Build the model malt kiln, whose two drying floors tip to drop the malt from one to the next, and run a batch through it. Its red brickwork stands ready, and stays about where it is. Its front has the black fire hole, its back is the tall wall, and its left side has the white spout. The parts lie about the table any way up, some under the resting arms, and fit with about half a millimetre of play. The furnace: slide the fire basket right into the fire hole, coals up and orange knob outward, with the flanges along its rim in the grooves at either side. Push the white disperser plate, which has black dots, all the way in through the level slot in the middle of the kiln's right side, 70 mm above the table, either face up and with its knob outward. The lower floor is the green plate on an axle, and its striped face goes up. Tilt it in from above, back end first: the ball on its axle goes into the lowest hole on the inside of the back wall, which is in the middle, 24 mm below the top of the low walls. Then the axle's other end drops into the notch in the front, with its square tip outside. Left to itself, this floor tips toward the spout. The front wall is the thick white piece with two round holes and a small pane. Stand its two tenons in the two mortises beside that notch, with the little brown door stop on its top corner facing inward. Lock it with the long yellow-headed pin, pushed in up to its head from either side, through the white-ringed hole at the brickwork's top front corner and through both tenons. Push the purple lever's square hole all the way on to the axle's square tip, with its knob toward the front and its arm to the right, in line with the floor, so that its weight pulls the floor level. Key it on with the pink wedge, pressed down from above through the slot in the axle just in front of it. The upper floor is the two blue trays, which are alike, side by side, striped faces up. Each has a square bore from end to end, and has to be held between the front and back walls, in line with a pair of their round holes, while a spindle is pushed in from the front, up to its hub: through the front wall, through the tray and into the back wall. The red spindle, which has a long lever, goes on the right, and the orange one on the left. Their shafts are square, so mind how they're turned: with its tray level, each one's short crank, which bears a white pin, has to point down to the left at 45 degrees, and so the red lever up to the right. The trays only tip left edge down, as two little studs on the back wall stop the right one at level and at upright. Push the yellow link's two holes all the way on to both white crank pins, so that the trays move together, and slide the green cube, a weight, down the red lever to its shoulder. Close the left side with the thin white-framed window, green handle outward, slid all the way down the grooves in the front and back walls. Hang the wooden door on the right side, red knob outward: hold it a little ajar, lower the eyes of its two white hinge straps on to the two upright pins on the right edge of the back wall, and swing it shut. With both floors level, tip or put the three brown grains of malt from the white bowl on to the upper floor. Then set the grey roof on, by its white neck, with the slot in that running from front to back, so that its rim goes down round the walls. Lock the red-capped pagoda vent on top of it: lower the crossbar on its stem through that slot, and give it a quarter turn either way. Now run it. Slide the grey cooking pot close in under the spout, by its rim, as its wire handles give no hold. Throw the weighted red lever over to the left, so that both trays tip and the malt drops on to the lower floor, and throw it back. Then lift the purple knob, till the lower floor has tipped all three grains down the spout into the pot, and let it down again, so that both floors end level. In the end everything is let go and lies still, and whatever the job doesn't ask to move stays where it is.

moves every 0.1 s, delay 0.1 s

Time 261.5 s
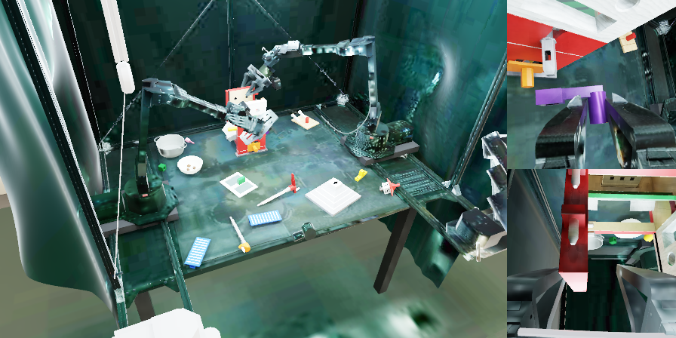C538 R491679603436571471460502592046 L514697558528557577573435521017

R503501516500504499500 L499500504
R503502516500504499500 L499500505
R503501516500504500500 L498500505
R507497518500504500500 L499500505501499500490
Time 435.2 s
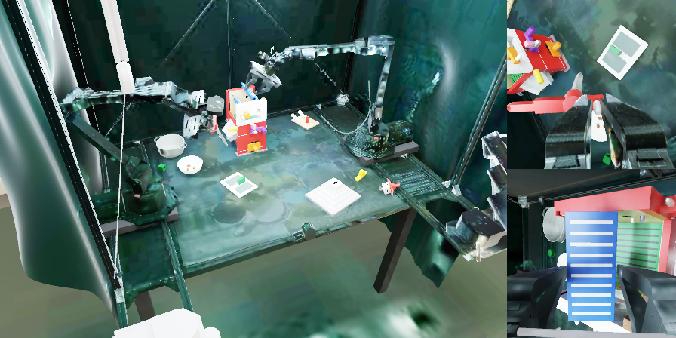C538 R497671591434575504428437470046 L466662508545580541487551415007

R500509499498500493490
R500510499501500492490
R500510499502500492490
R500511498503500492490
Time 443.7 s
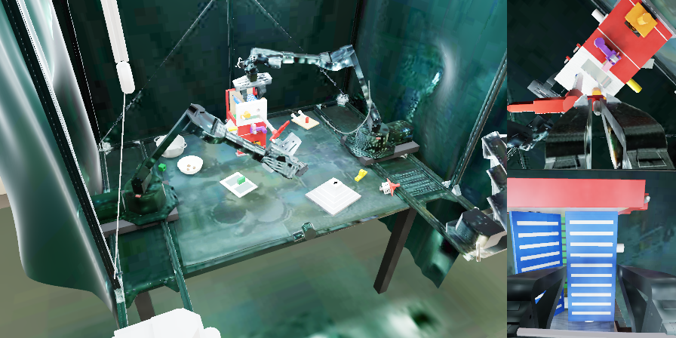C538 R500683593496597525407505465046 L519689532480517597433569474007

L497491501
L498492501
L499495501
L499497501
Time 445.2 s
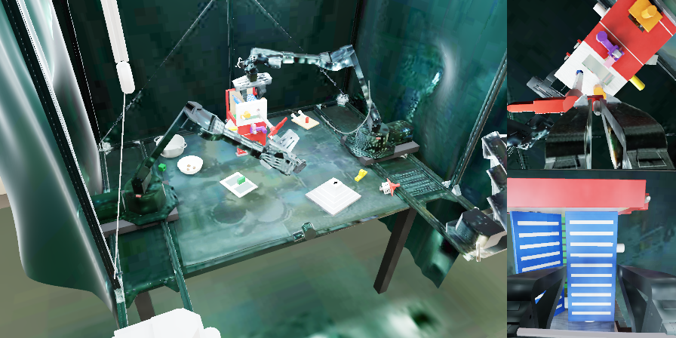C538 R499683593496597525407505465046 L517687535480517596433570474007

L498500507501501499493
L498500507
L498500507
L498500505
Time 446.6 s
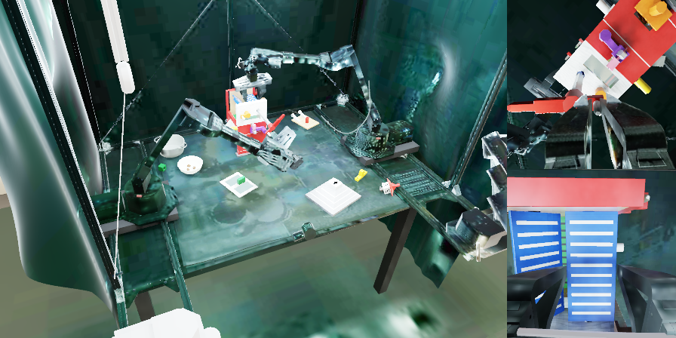C538 R500683593496597525406505465046 L515687540480515597433570476007

R498499500 L497500507
L497500508
L498500507
L498500507
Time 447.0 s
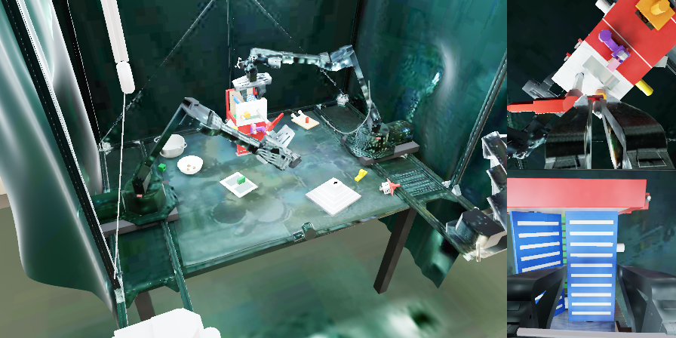C538 R499683593496597525406505465046 L514687543480515597433570475007

L497500507
L497500507
L497500507
L497501509
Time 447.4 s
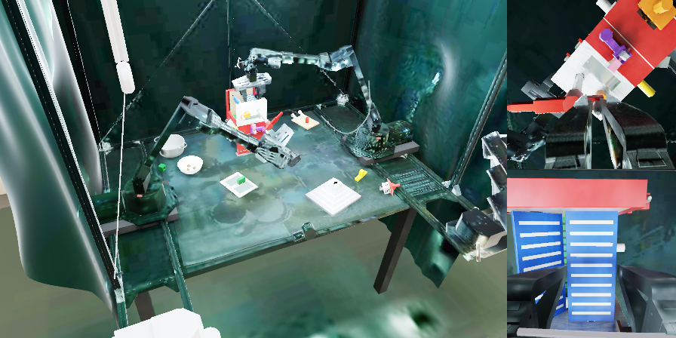C538 R499683593496597525406505465046 L514687544481515597433570476007

L497500510
L496500511
L496500512
L496500509
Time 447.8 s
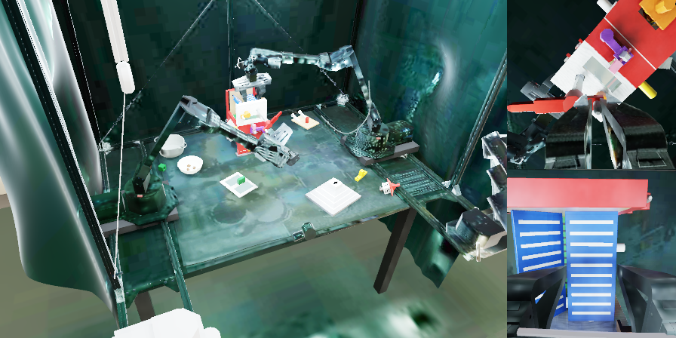C538 R499683593496597525406505465046 L513687546481515597433570476007

L498501505
L498501505
L498501505
L498501505
L498501505
L498500504
L499500503
L499500503
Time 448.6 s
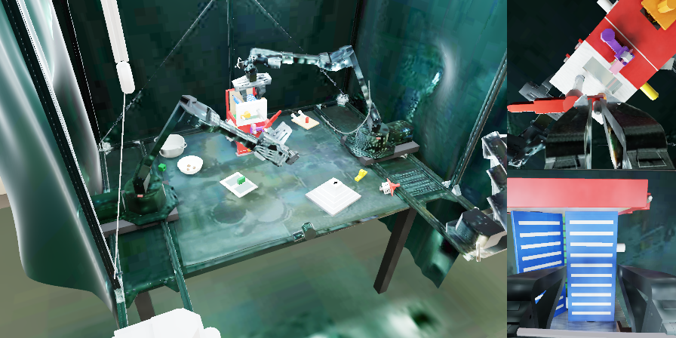C538 R499683593496597525406505465046 L513687547481515597433570476007

L499500502
L499500502
L499500502
R500499500500500500514
R500499500500500500510
R500499500500500500508
L502501496
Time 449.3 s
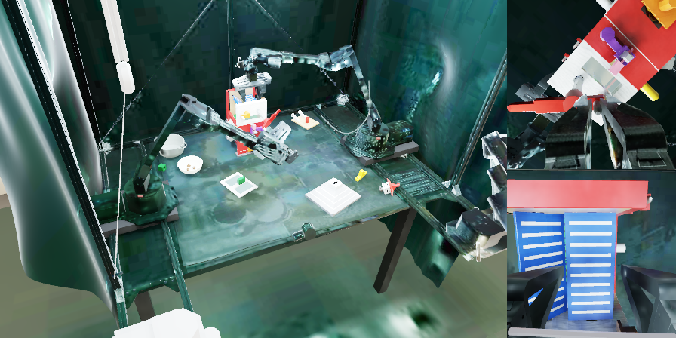C538 R499683593495597525406505465054 L512687549479515597433570475007

L503501493
L503501493
L503500494
L502501495
L502501495
L501500497
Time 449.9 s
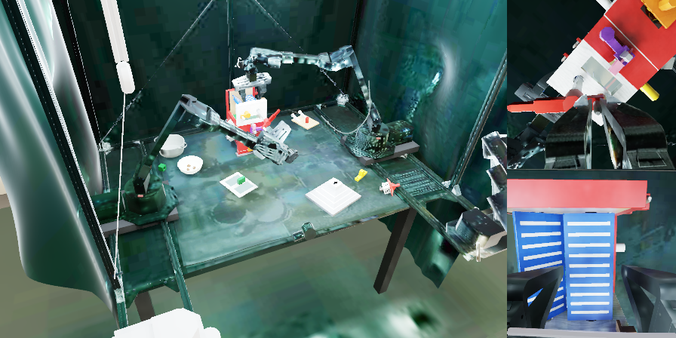C538 R499683593496597525406505465054 L512687548480515597433570475007

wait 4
L499500503
L499500504
L498500507
L496500509
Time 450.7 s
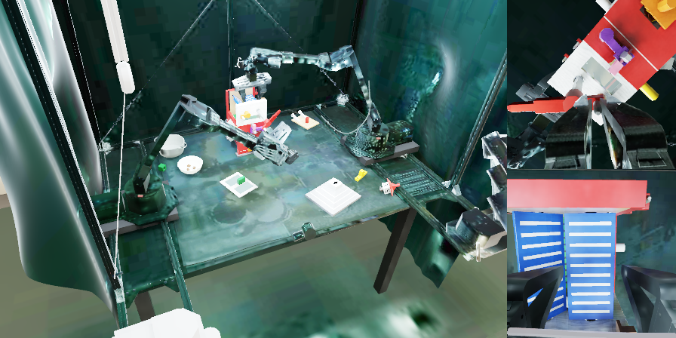C538 R499683593496597525406505465054 L512688548480515597433570475007

L496499510
L496499512
L495499513
L495499513
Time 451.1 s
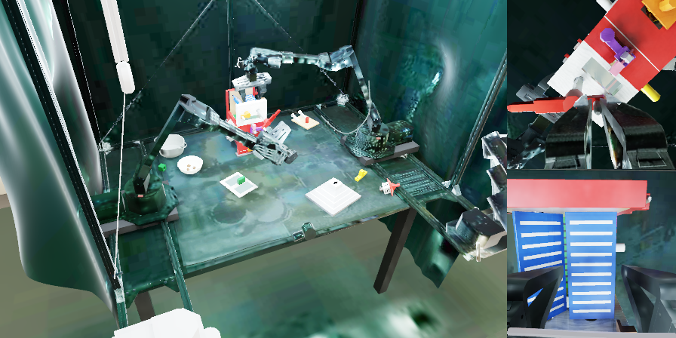C538 R499683593496597525406505465054 L512688549481515597432570476007

L495499513
L494499514
L495499512
L495498513
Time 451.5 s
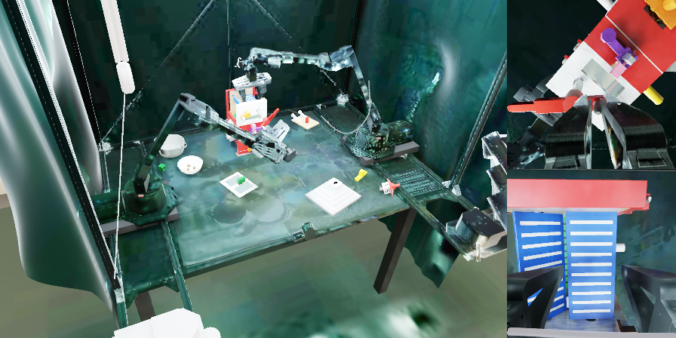C538 R499683593496597525406505465054 L511688552481515597432570476007

L495499514500498499493
L494499514
L493499515
L494499515
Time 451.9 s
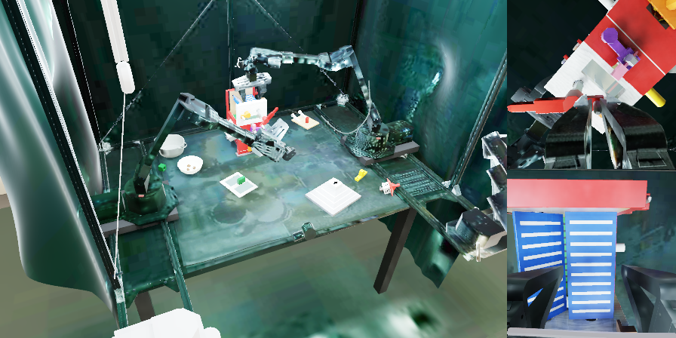C538 R499683593496597525406505465054 L510688554481515597433570476007

L494499513
L494499514
L494499514
L495499512500498500493
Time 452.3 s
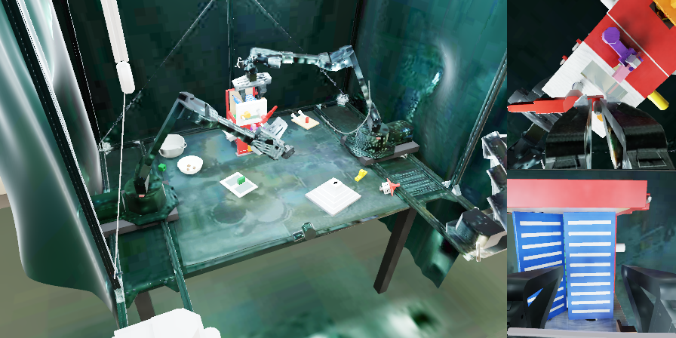C538 R499683593496597525407505465054 L509688557480515597433570475007

L494498513
L494499513
L495499513
L494499513
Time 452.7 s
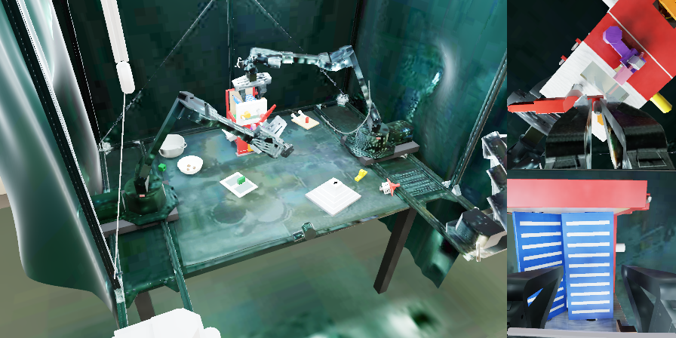C538 R499683593496597525407505465054 L509688559480515597433570475007

L494498513
L494499512
L495499511
L494499511
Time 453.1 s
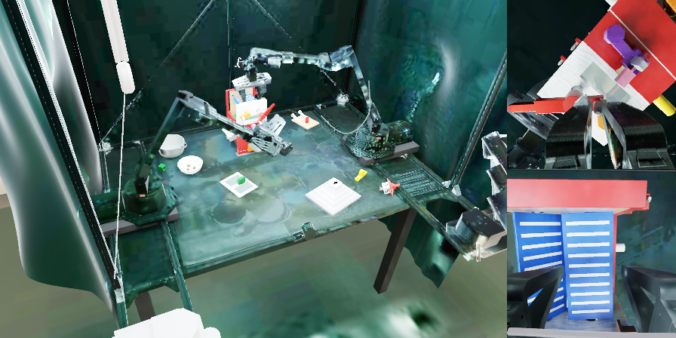C538 R499683593496597525407505465054 L508688561479515597433570475007

L495498510
L494499511
L495499510
L495498510
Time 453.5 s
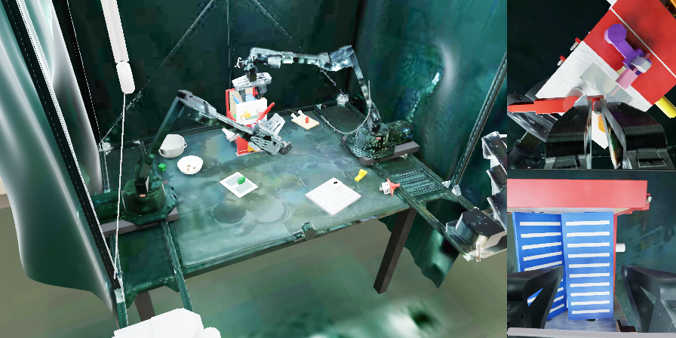C538 R499683593496597525407505465054 L507688562479515597433570475007

L494499510
L494499511
L494499512500500500493
L493499513
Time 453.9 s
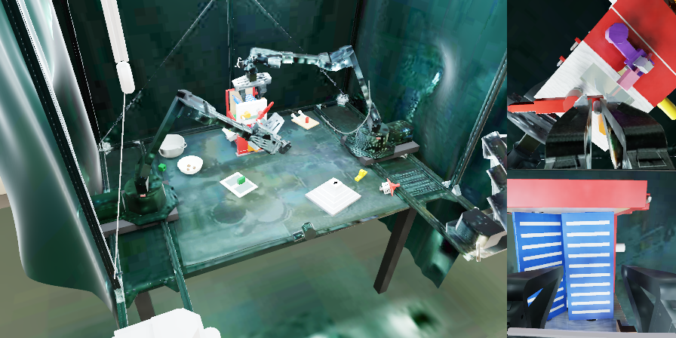C538 R499683593496597525407505465054 L507687564480515597433570475007

L493499513500501500493
L500500500
L500500500
hold
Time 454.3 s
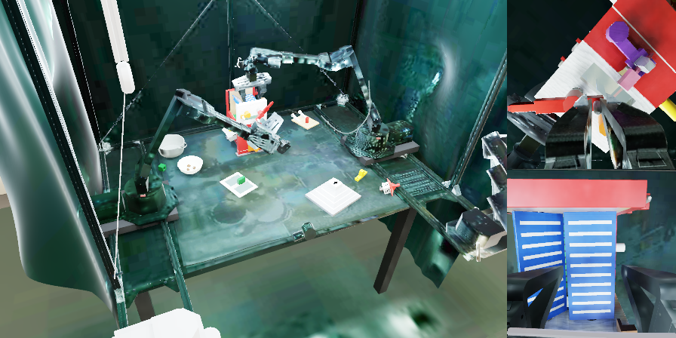C538 R499683593496597525407505465054 L506687564481515597433570476007

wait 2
L501500499500498500493
L502500497500495501493
L503501498500496501493
L501502499
L500502501
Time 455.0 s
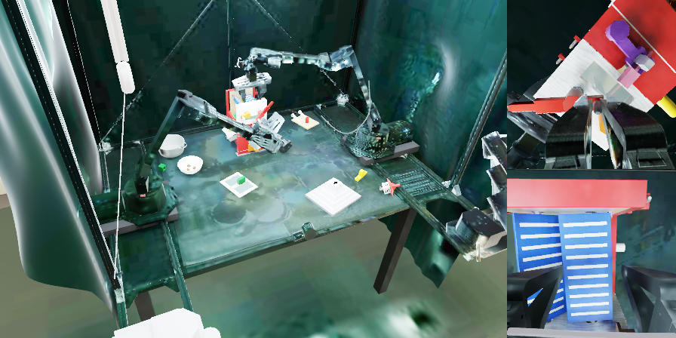C538 R499683593496597525407505465055 L507687563477515596434570473007

L500502503
L499502504
L498501506
L498501506
L498501507
L496501510500501501493
L495501512
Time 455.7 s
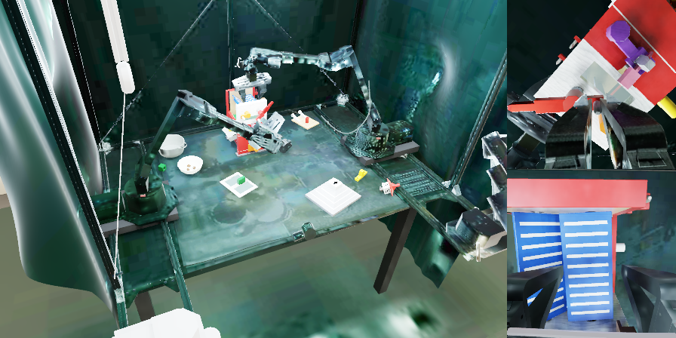C538 R499683593496597525407505465055 L507687564478515596434570474007

L494500512500502500493
L500500500500500500493
L500500500
hold
